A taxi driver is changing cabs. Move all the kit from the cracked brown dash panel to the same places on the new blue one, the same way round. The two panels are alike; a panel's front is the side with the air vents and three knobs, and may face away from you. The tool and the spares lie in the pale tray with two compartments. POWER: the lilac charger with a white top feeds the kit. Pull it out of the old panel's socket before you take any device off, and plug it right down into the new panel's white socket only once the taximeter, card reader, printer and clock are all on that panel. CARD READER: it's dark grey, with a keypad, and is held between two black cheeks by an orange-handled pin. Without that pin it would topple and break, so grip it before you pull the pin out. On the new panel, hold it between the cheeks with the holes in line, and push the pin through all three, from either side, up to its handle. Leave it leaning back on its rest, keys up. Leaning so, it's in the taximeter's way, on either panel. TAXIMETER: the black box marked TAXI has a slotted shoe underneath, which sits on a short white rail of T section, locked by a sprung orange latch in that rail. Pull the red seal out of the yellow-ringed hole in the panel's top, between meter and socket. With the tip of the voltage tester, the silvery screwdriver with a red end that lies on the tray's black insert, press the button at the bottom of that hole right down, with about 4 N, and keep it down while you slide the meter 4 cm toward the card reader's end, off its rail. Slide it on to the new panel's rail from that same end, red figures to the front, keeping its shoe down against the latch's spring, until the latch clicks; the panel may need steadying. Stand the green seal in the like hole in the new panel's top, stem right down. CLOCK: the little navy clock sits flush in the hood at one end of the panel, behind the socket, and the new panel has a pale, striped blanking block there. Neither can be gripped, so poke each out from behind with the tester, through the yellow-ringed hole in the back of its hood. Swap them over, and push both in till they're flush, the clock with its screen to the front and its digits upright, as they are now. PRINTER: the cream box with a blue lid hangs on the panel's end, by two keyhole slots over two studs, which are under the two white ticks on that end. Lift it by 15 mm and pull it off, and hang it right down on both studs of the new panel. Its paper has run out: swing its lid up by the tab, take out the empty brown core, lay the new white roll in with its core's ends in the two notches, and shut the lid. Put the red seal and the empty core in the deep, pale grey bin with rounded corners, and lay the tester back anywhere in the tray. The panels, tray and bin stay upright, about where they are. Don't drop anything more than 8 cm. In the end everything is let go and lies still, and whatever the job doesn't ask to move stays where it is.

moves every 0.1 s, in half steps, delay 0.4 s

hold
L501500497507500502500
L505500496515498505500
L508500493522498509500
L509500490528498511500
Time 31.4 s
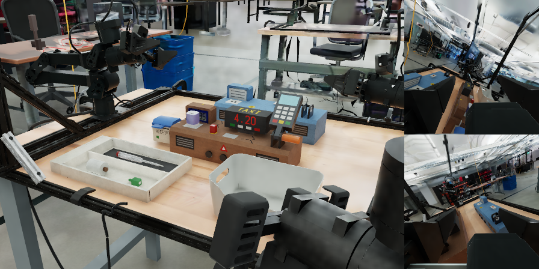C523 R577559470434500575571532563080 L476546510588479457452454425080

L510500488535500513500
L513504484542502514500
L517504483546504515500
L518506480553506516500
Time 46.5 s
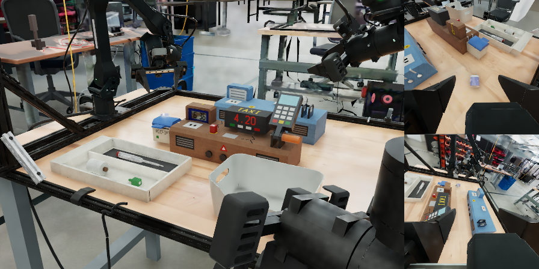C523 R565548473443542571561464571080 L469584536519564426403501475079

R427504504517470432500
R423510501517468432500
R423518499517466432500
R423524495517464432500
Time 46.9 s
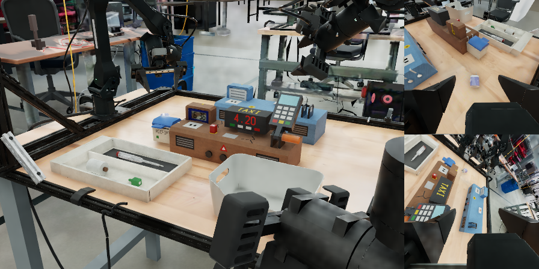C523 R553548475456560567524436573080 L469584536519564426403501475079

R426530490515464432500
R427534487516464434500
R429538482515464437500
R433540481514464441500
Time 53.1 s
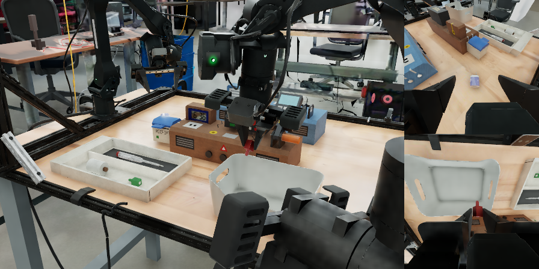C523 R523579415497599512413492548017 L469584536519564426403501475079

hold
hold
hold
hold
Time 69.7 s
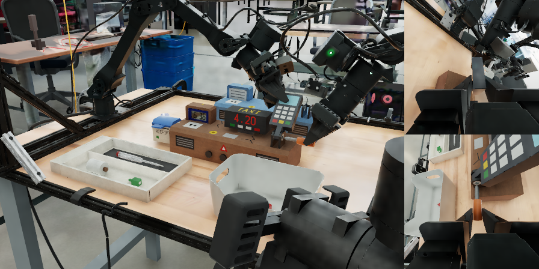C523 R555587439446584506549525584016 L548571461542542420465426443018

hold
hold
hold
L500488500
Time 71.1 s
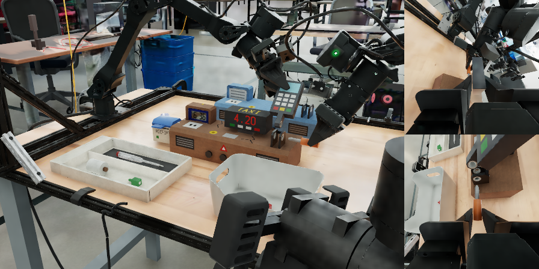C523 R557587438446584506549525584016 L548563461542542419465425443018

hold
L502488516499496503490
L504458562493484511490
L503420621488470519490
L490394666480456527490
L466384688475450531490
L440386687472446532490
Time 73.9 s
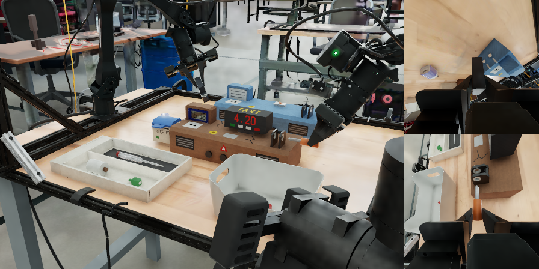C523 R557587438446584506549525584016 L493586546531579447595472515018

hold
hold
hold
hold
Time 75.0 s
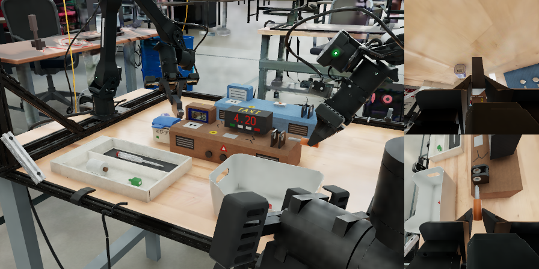C523 R557587438446584506549525584016 L478597543517577438597499525018

L498508501
L500506500500500500521
L500502500500500500521
L497500499500500500518
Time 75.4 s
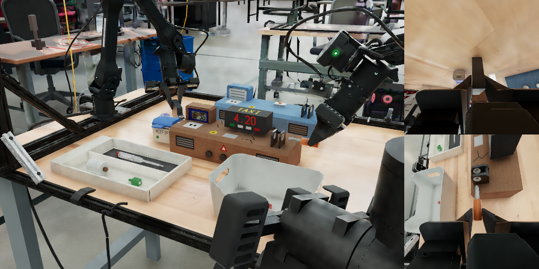C523 R557587438446584506549525584016 L477600543517578439597499525018

hold
hold
hold
hold
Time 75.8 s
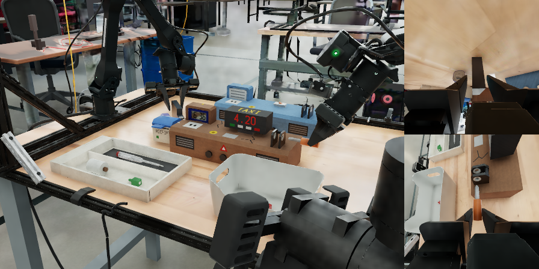C523 R557587438446584506549525584016 L477601543517577439597499525036

L498492507
L497482514
L496476519
L498484511
L495486510500502500540
L495482515500502500540
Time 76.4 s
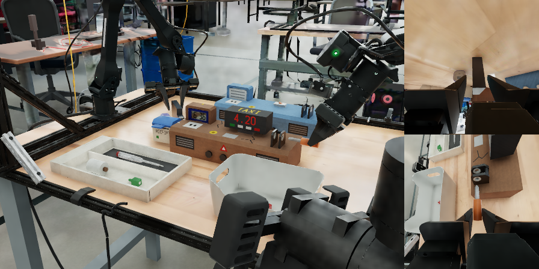C523 R557587438446584506549525584016 L477600544517577439597499525037

L494476519500500500529
L497478516500500500510
L499476509
L499472503
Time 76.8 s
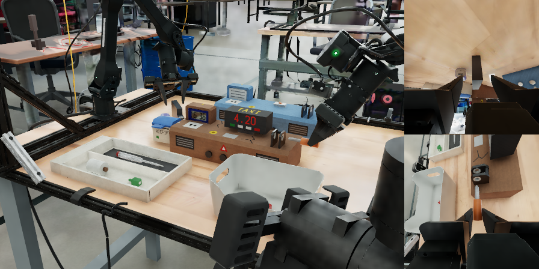C523 R557587438446584506549525584016 L476597547517577439597499525060

L500470500
L500470500
L501476502
L500476500
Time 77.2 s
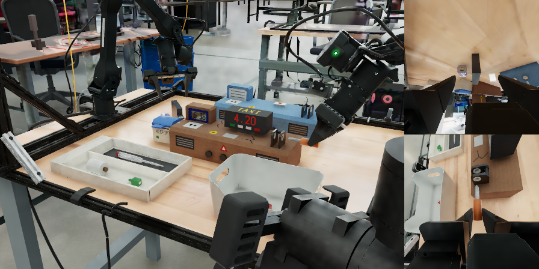C523 R557587438446584506549525584016 L476592549517577439597499525079

L500472500
L500470500
L500470500
L500474500
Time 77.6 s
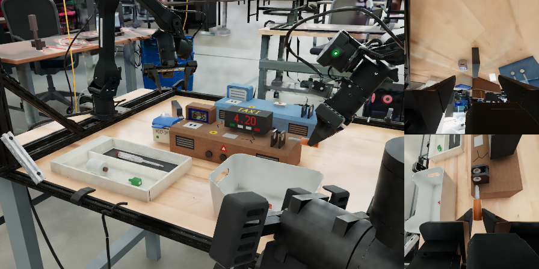C523 R557587438446584506549525584016 L476586549516577439597499525079

L500486500
hold
hold
hold
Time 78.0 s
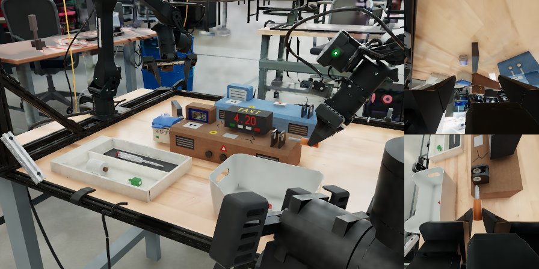C523 R557587438446584506549525584016 L476581549517577439597499525079

R483470523504508511490
R448386582516528543490
R432272654534552579490
R461328613526538558490
R505284620533544565490
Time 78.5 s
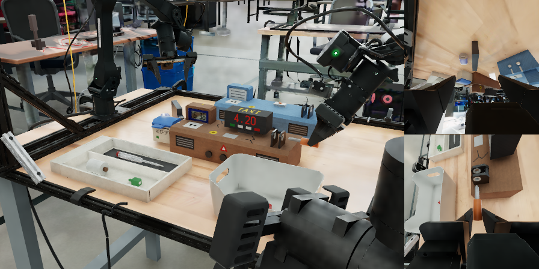C523 R557586438445584507549525583016 L476580549516577439597499525079

R554212636546556581490
R549274597539542562490
R567322554534532545490
R564360534526526535490
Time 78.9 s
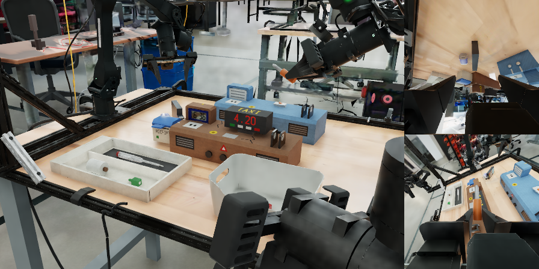C523 R547552461423552538559533574015 L476580549517577439597499525079

R543410522517518523490
R509478501505502507490
R498504501
hold
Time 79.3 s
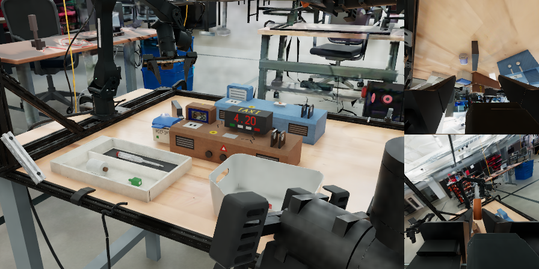C523 R559509480427507568564540566016 L476580549517577439597499525079

hold
hold
hold
R491524505496500491490
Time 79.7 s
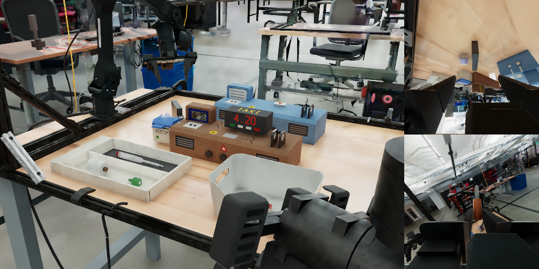C523 R562501481430498571564541565015 L476580549517577439597499525079

R470590522490498467490
R451678534480492437490
R450752527473482412490
R475794503466472399490
R510804469459464398490
R544780436456458406490
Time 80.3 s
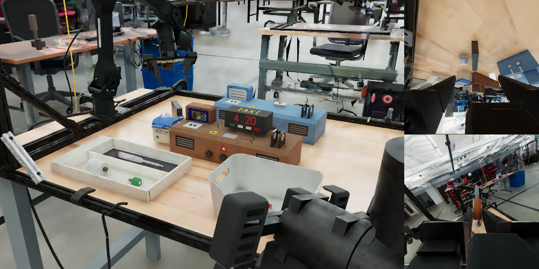C523 R559512483429511570569535564015 L476580549517577439597499525079

R565732418456458418490
R566666421464464439490
R548594446476476464490
R521536477491490486490
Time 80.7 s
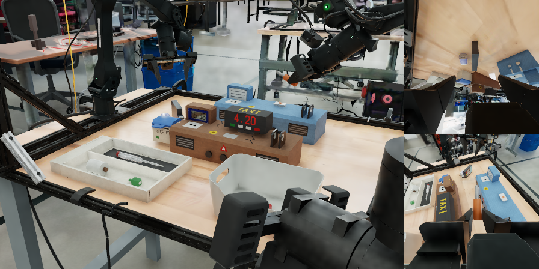C523 R556570482446571545567504574015 L476580549517577439597499525079

R505506496
hold
hold
hold
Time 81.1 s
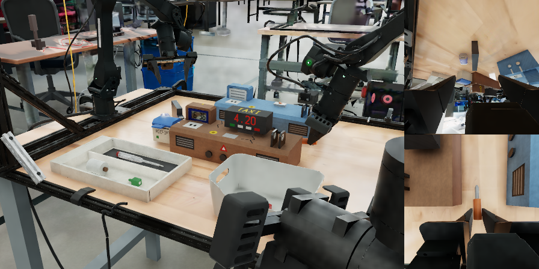C523 R567600468470594518550500587015 L476580549517577439597499525079

R500526500
R501550502503502501490
R503540501
R502518499
R500506500
R500508500
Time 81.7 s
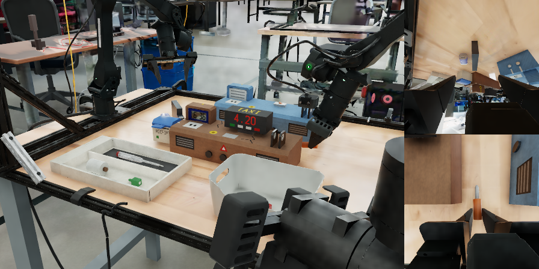C523 R567603468470594517550500587015 L476580549517577439597499525079

R500504500500500500517
R499502498500500500517
R500502500500500500514
hold
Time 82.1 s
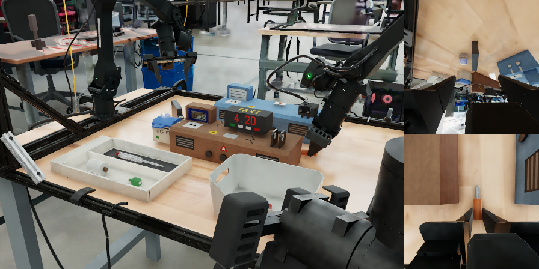C523 R568607468470593519551499586015 L476580549517577439597499525079

hold
hold
hold
R507482497
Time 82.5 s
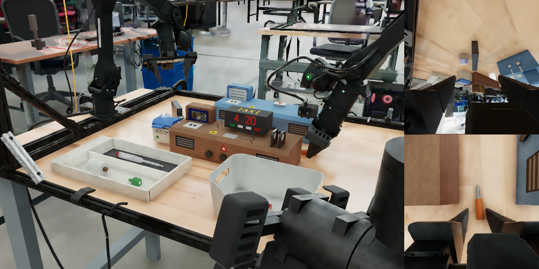C523 R567607468470593519551499586031 L476580549517577439597499525079

R512466493
R514454492498500501540
R515452490500500500540
R511442494500500500536
R503434497500500500517
R498430501500500500506
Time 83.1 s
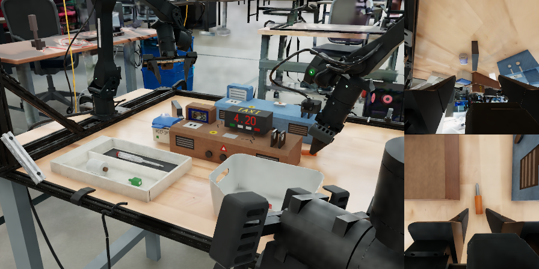C523 R569603467470594518551499586037 L476580549517577439597499525079

R500432500
R500460500
R500486500
hold
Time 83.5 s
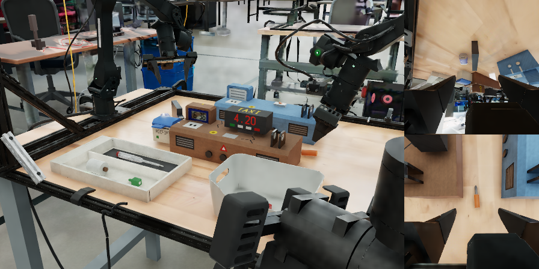C523 R571591466470594518551500586079 L476580549517577439597499525079

hold
hold
L502500499502502499500
L505500490506508498500
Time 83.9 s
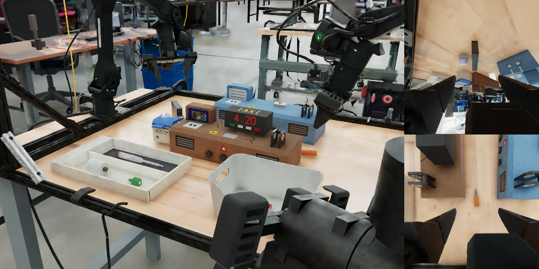C523 R571585466470594518551500586079 L476580549517577439597499524079

L507502478509518496500
L509504467513528495500
L511504455516538492500
L512504446519546488500
L512504440522550485500
L511502434523554483500
L509500428523558481500
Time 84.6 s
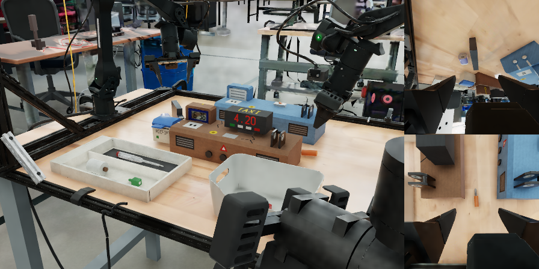C523 R571585466470594518551500586079 L477580544510581442599495510079

L505498423523560476500
L501496418522560474500
L496494416520560473500
L492492416515558473500
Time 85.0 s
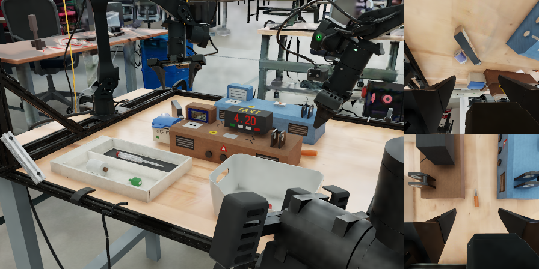C523 R571585466470594518551500586079 L479581531500588453595486473079

L488488417513556472500
L482488419512552474500
L480486424510548475500
L477486434506542476500
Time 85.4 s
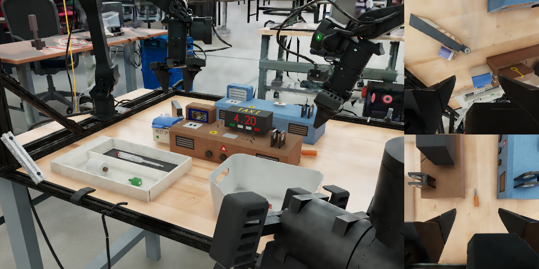C523 R571584466470594518551500586079 L479580515499594467572477434079

L478486442503536480500
L480490452502530482500
L483492466501522487500
L488494481501512491500
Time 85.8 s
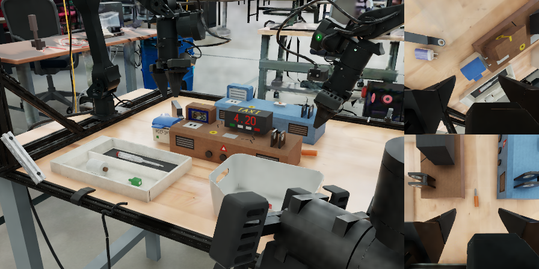C523 R571584466470594518551500586079 L476577499505596472540473412079

L495498493
hold
hold
hold
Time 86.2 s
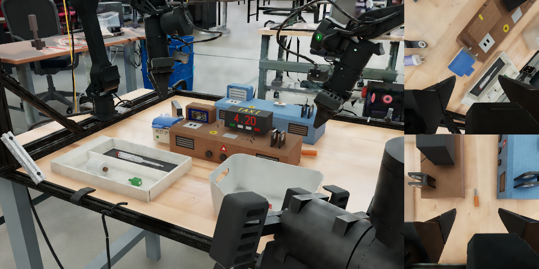C523 R571584466470594518551500586079 L472575491511595472519470406079

hold
L499506492503506501500
L495520470507520497500
L487538443517538494500
L474554420523552487500
L459566409527560486500
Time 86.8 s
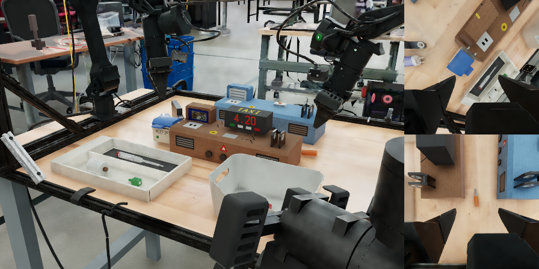C523 R571584466470594518551500586079 L472575490511595472517471406079

L448570408524562484500
L443566417521558483500
L448556436518548485500
L464536462511530489500
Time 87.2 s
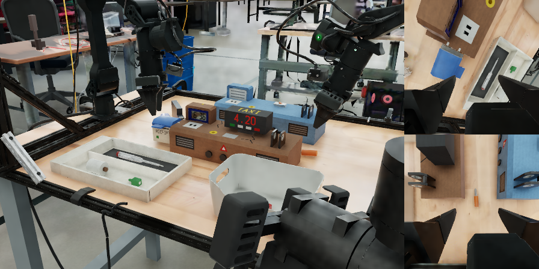C523 R571584466470594518551500586079 L467584478510598481489482402079

L487514483505512496500
L499502496
hold
hold
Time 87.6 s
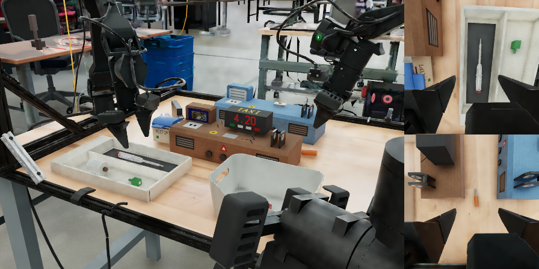C523 R571584466470594518551500586079 L457596464514599490453498412079

hold
L502512499500500500460
L505522496498498501460
L507530495498498501462
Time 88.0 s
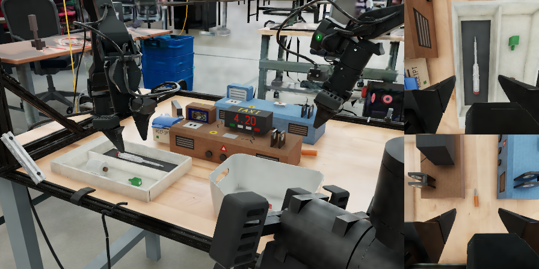C523 R571584466470594518551500586079 L456597462515598491450500414079

L505530496498498501481
L503530497500500500492
L504528499
L504518499
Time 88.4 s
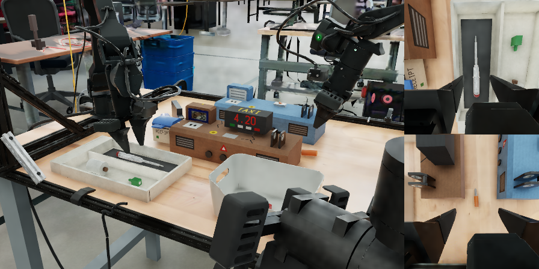C523 R571584466470594518551500586079 L457600462515598491450500413042

L502510499
L502506499
L502506499
L500506500500500500471
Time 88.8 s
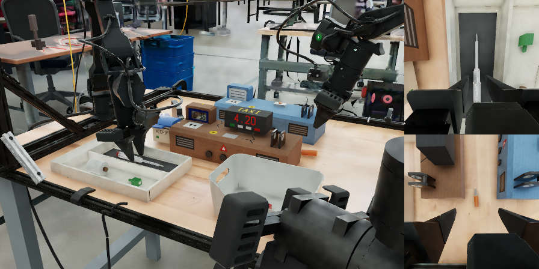C523 R571584466470594518551500586079 L457606462515598491451499413029

L500502500500500500471
L500500500500500500484
L500500500500500500489
L500500500500500500489
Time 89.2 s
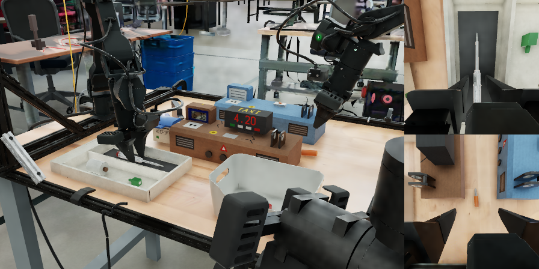C523 R571584466470594518551500586079 L458607461515598491451499413023

L500500500500500500489
L500488500
L500476500
L500470500
L500470500
L501470502
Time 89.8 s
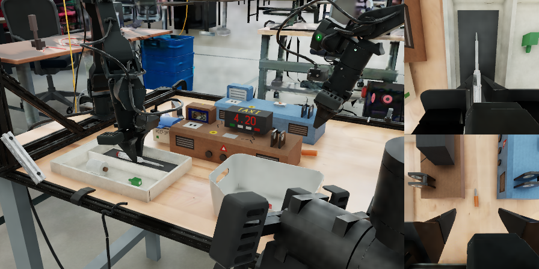C523 R571584466470594518551500586079 L458607462515598491451499413012

L500468500
L500468500
L500470500
L500478500
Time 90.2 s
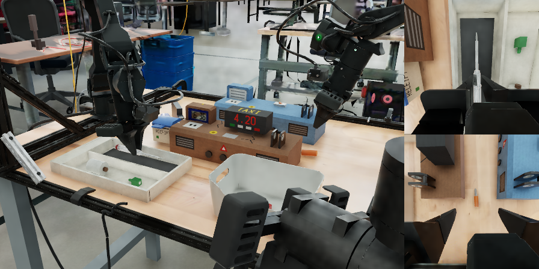C523 R571584466470594518551500586079 L458601461515598491451499413012

L500478500
L501474502
L501470502
L500470500
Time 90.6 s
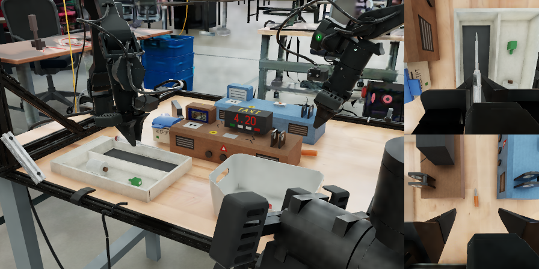C523 R571584466470594518551500586079 L458596461515598491451499413012

L500468500
L500468500
L500470500
L500470500
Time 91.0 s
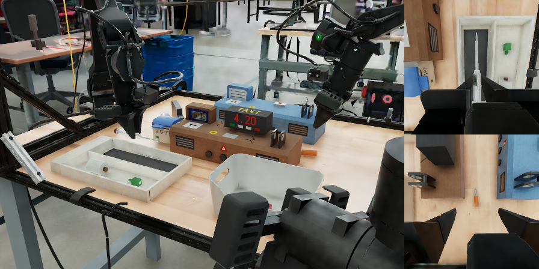C523 R571584466470594518551500586079 L458590462515598491451499413012

L500478500
L500490500
hold
hold
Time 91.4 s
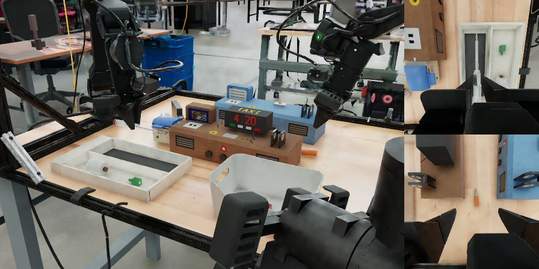C523 R571584466470594518551500586079 L458584461515598491451499413012

hold
L503498501
L506498504500502500490
L513498506500506500490
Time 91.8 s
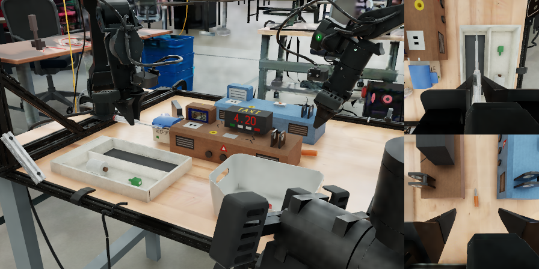C523 R571584466470594518551500586079 L458582461515598491451499413012

L520496507499508498490
L527494509499510498490
L532492511499514498490
L540492515499516498490
L543490518497518497490
L547488523499520496490
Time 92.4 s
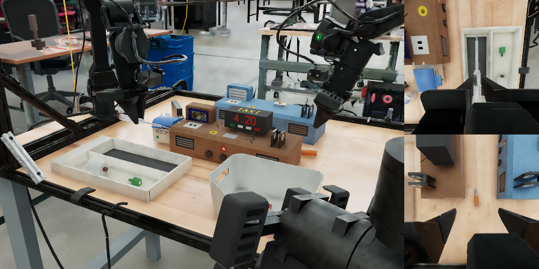C523 R571584466470594518551500586079 L461582463515598490447500415012

L551488528499522496490
L554486531498522494490
L556488534499524492490
L557486538499526492490
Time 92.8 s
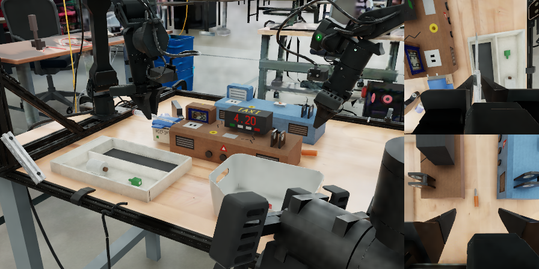C523 R571584466470594518551500586079 L469580466515598487438500421012

L559486542498526490490
L558484546499526487490
L557484549499526487490
L555482554501526487490
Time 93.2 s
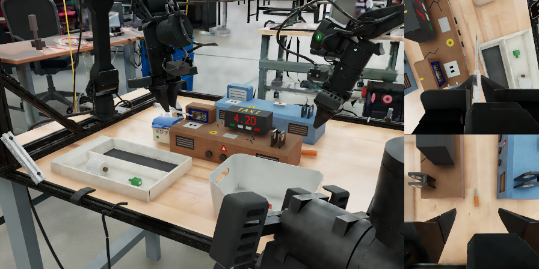C523 R571584466470594518551500586079 L480578473516597484426501432012

L554480557501526487490
L550482558503528486490
L549482561503526484490
L545482562504526483490
